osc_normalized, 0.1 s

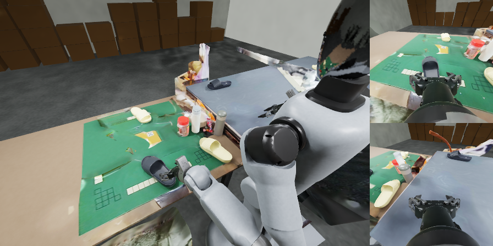R 377 -360 191, 68 22 -70, 31 -95 -1, 102. L 338 389 117, 76 15 -63, 20 -98 0, 102. Camera -138 544 850, 67 -37 -64, -49 -87 0

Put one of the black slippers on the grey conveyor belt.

[0.026, 0.159, 0.006, -0.026, 0.061, -0.013, -1.00, 0.025, 0.008, -0.034, -0.012, 0.006, 0.047, -1.00]
